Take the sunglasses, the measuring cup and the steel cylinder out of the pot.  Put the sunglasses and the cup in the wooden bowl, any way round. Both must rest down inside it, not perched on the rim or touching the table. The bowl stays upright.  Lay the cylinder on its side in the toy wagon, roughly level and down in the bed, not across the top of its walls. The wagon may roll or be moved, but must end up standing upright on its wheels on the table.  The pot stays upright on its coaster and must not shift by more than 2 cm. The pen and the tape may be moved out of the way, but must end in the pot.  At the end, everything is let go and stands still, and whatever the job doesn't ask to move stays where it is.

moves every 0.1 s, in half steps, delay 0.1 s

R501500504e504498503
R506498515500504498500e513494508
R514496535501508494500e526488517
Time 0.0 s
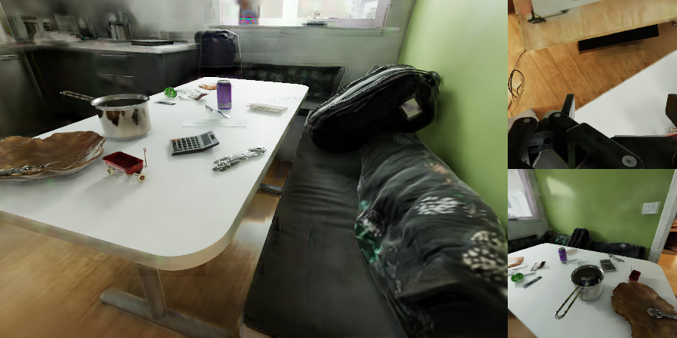C532 R409508327497595469437522575088e335413259

R522492561502512490500e544480530
R531488589502518488500e565472546
R538488612502522486500e582466565
R544492633503526484500e597464584
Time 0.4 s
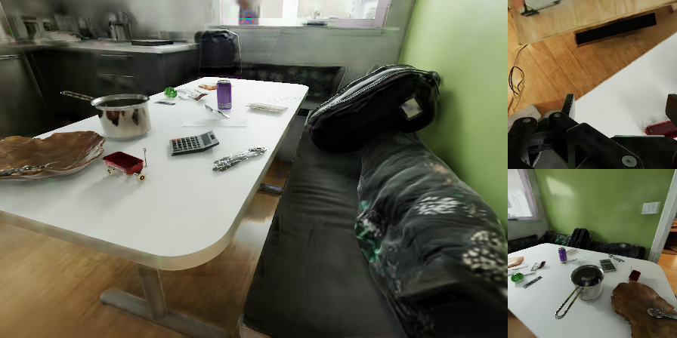C532 R410507334500596472442523578088e339411262

R549500654503530482500e608466602
R550510671503534482500e615472619
R545522686505538481500e617482636
R541534700505540481500e614494652
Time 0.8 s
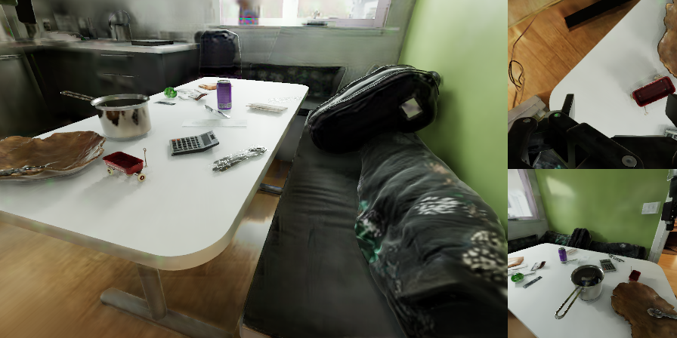C532 R415507355505597476456524587088e351408273

R533548711507542481500e608508663
R522560717509542481500e596524671
R511572719509544481500e585538677
R499584717511544482500e569554676
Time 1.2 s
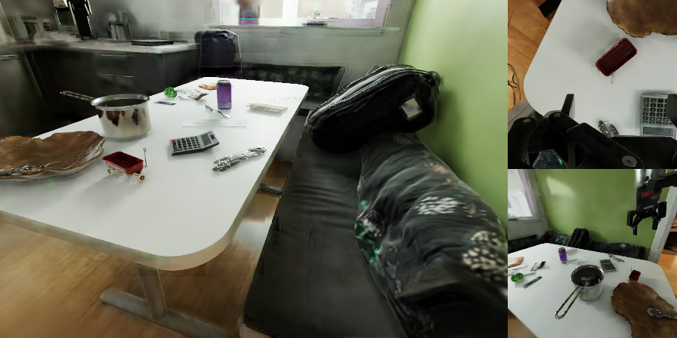C532 R417514384510598481476521595088e364408292

R488592713511544482500e555566674
R477600703513542482500e538578669
R469602690513540482500e524586658
R466604675513538482500e512590644
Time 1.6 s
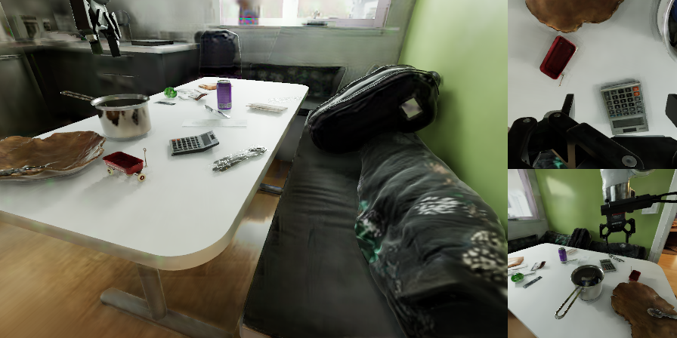C532 R412528413514598486497515599088e371415315

R463600658513534484500e502592630
R462594640513532486500e494590615
R465582620513528486500e490582596
R471568600512524488500e489572577
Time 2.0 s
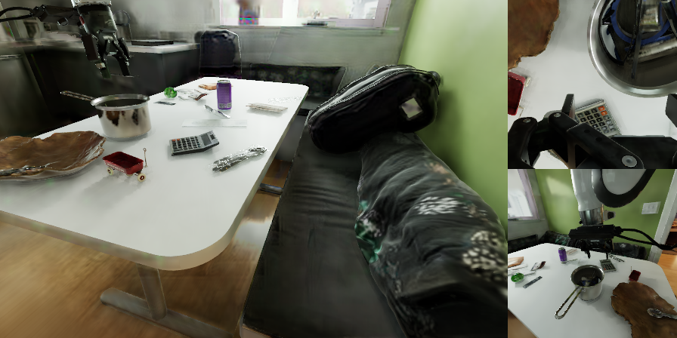C532 R403544433517598490514508599088e372427332

R480552580510518490500e488560559
R492532557508512491500e491544541
R503514539505508493500e494528525
R512500524503506494500
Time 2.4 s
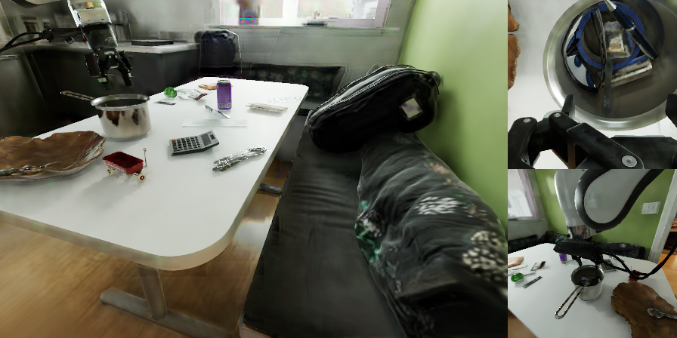C532 R398553443519598492522503598088e371434340

R513492517503504494500
R514492513501504494500
R510494512
R508494510
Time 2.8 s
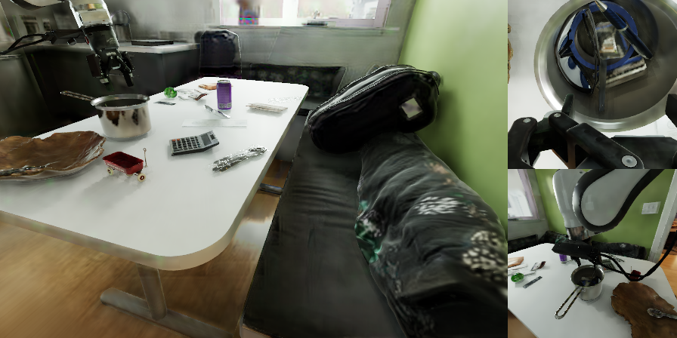C532 R399553445520598493523502597088e371435341

R507496507
R504498503
hold
hold
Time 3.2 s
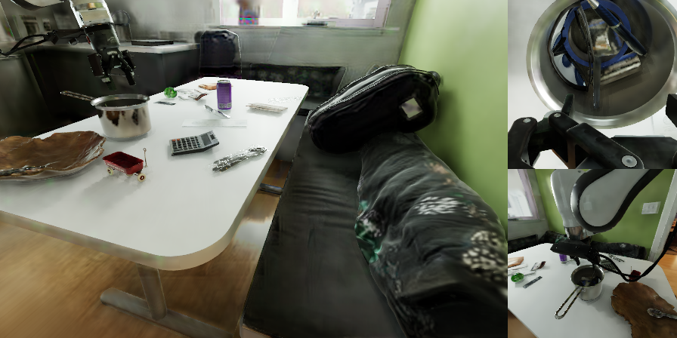C532 R399552446521598494524501597088e370436342

hold
hold
hold
hold
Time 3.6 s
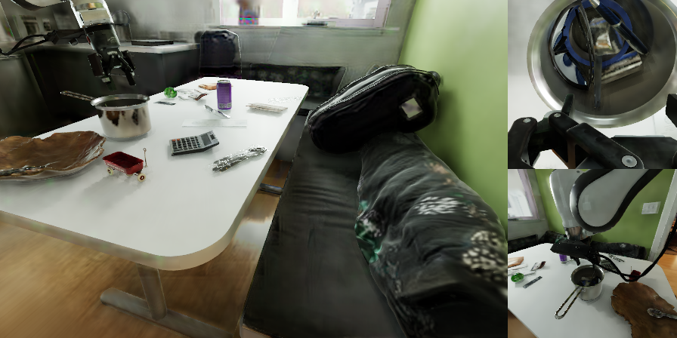C532 R400552446522597493524502597088e370436342

hold
R510500492500500498460
R519502485501500496460
R522504475501500494460
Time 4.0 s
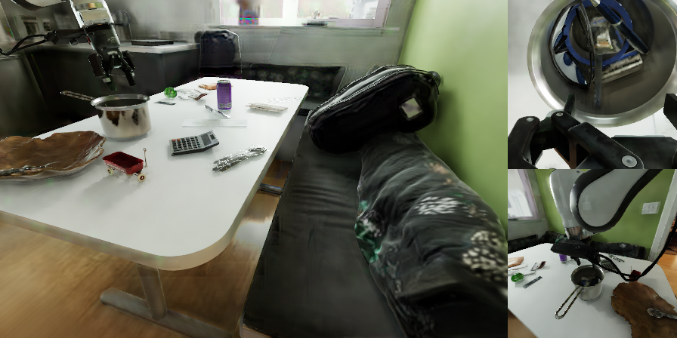C532 R400552446522597493524502597080e370436342

R524506468501500494460
R517520472503500496460
R510532479504500499465
R507540485504498501475
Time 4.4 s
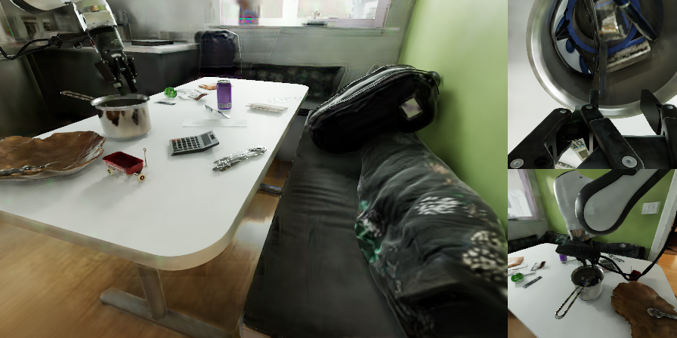C532 R404554443525596491525502597041e370436342

R508548489504498501484
R510554492504498501494
R509556493
R509554493
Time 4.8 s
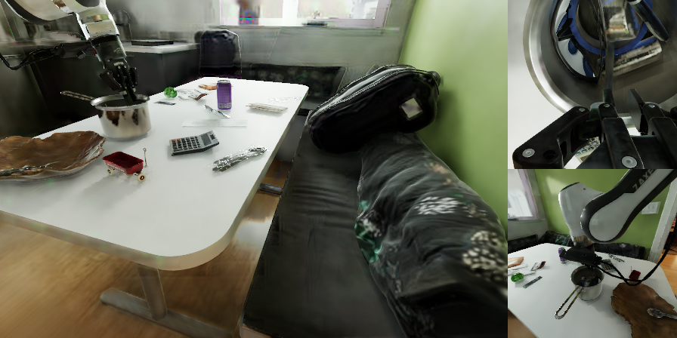C532 R406560441526596490525503597020e371438343

R509550495
R507542493
R507536493504500503500
R503524492
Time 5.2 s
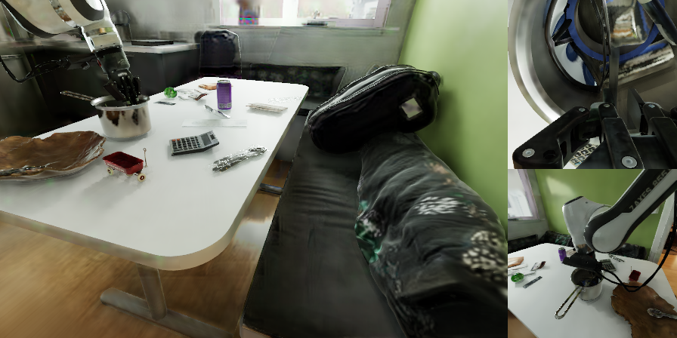C532 R407567440526596490525503597020e371441345

R501514492
R501508496
R498504498506500503500
R498504498506500503500
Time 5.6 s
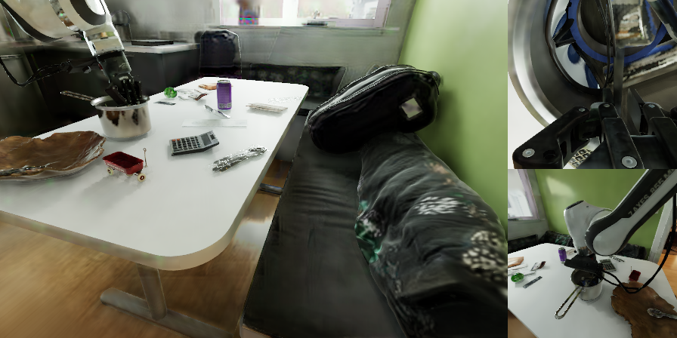C532 R408569439526596489525504597020e372442346

R498504498506500503500
R498504498506500503480
R497502495504500503480
R495500491502500502483
R492496488500500502492
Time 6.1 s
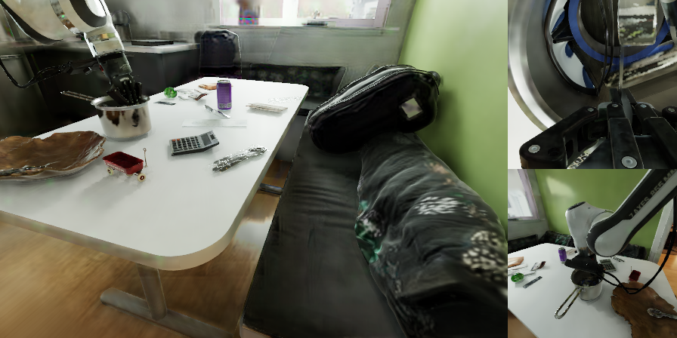C532 R408570440525596491525502597005e372441346

R487480492
R483464493
R477436494498500502500
R473410491496502501498
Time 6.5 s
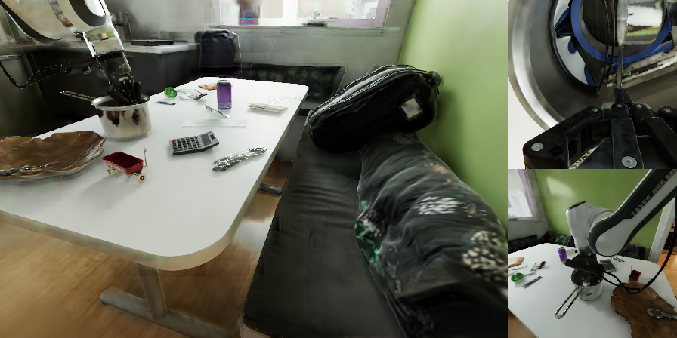C532 R407568440525596492525502597002e372440345

R472384485491502503498
R471366481491502503498
R466354486499504506498
R463348490507504509498
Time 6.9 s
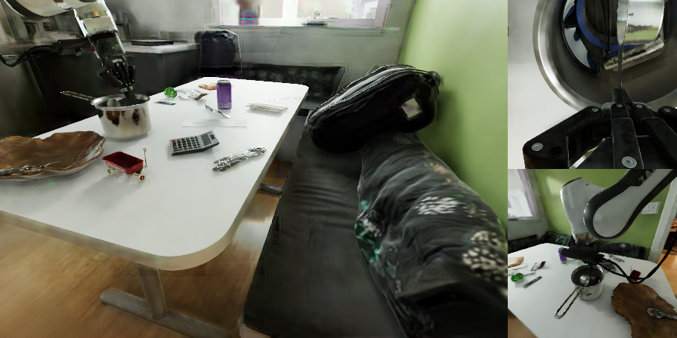C532 R406554440526596491526502597002e371434340

R462384459510506512498
R465422423510508514498
R470460414506506513498
R474492402504508513498
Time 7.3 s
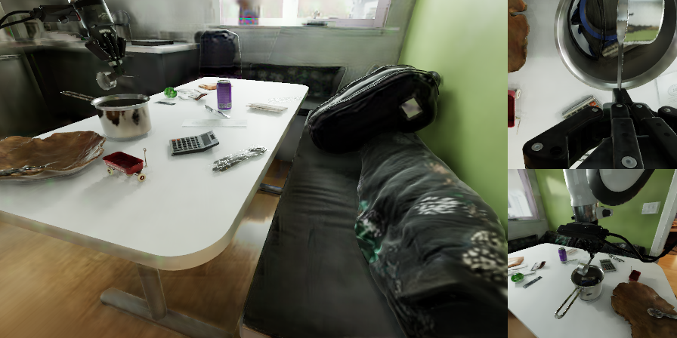C532 R403537437523597496529497596002e369425331

R477508399504510511498
R478516395502512511498
R480512413502510511498
R480512415504510511498
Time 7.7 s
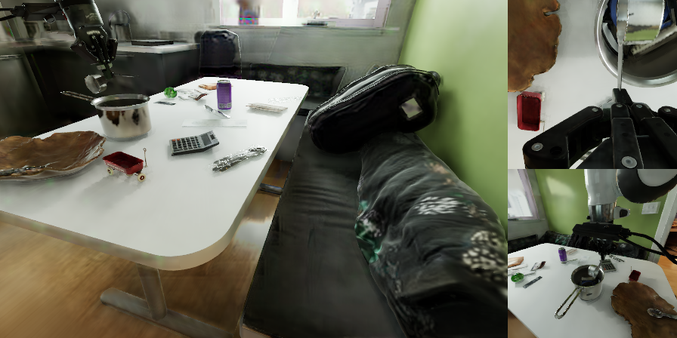C532 R401539424519598496533498594002e369419322

R482514414504510511498
R482520406506512511498
R484512426505510509498
R486514427505510509498
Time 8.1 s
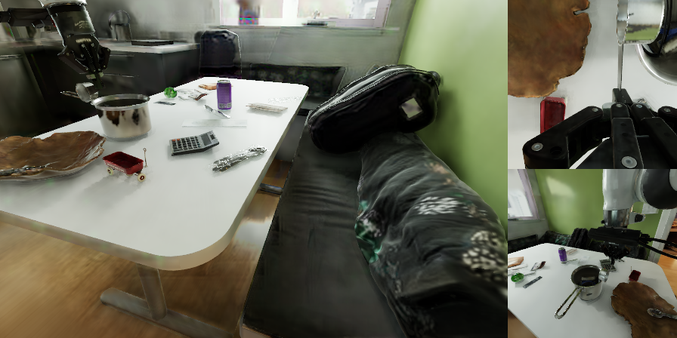C532 R400544412515599496538498593002e368415315

R486518427507512509498
R488526419507514509498
R489534413506514511498
R487536410506514511498
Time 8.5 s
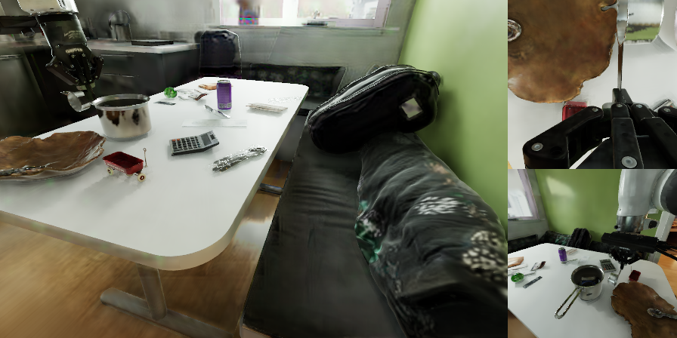C532 R399549401512599497542498591002e368413310

R489538411506514511498
R488540415504512511498
R490542417504512511498
R491542425503510509498
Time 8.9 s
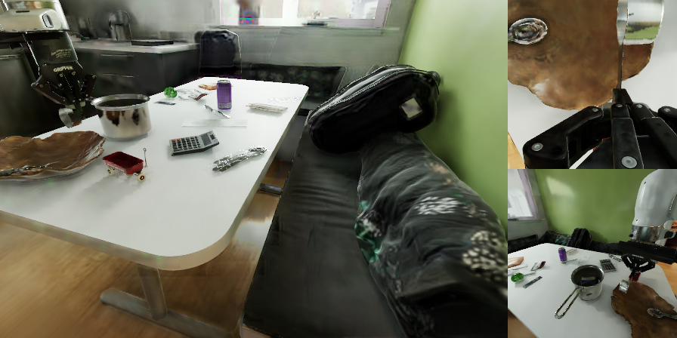C532 R397557388507600498549499587002e368411307

R494532440503508507498
R497530457503506507498
R499528471503506507498
R501526482503504507498
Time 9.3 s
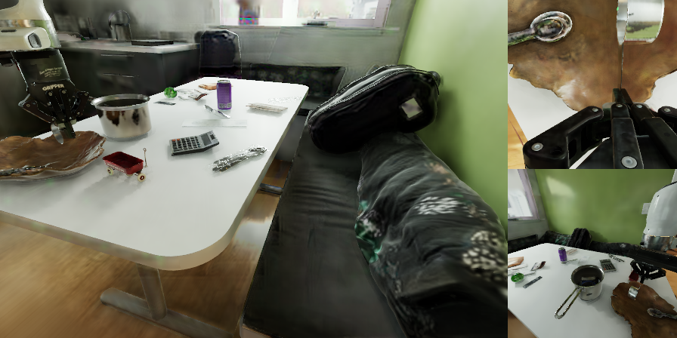C532 R396564379504600498554500584002e369411306

R502526486503502507498
R506526491
R507524495
R507522497501500504498
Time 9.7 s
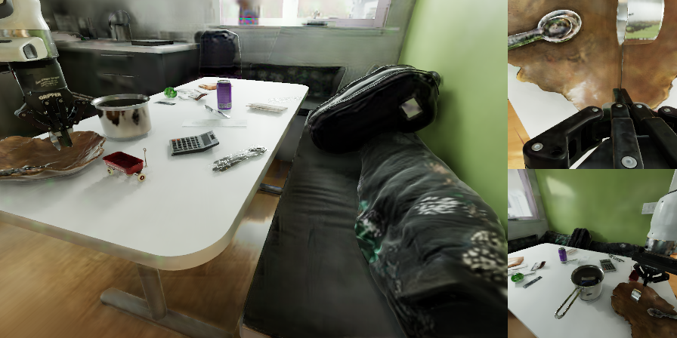C532 R395567375502600499556500583002e369412307

R506522499
R504520499
R504520499502500502498
R504514503
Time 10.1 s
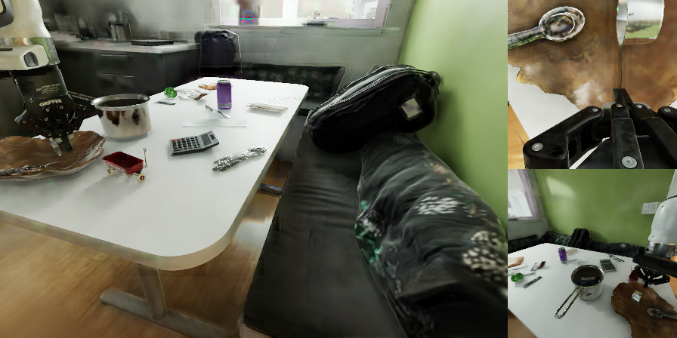C532 R395570374501600499557500582002e370412309

R505508505
R505504507
R507502507
R507502507
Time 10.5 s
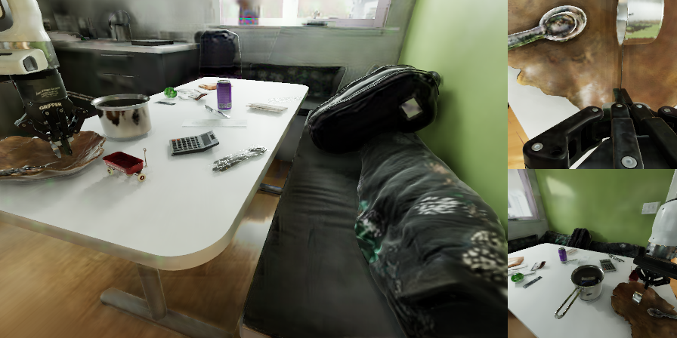C532 R395571373501600499557500582002e370413310

R505502507
R505502507
R505502507
R503500507
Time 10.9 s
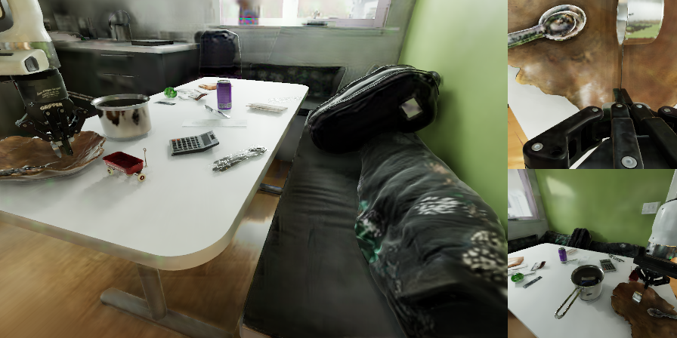C532 R395571373500600500557500582002e370413310

R503500507
R501500506
hold
hold
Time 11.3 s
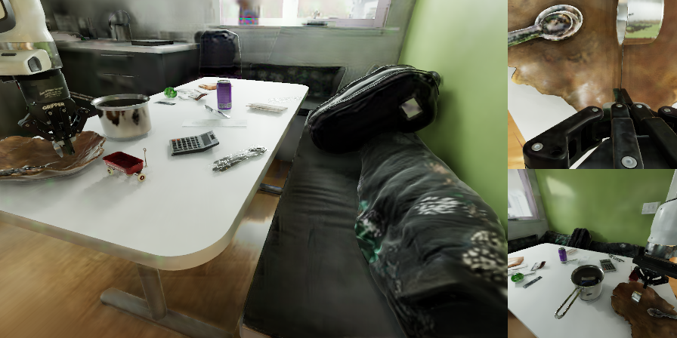C532 R396571374500600500556500583002e371413311

hold
hold
hold
R498498498500500500526
R498498500500500500526
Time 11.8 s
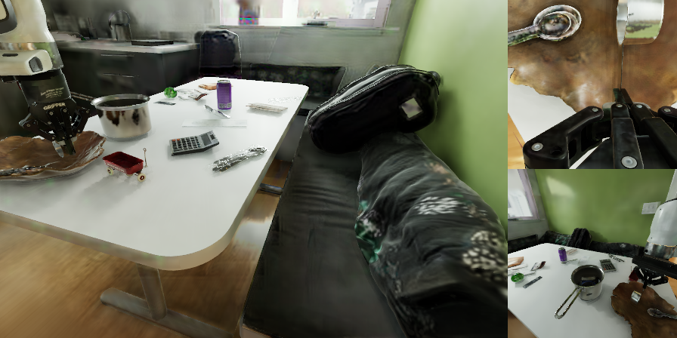C532 R396572375500600500556500583003e371413311

R496498497498500502523
R497498493498500502514
R497470493498500502505
R495440493
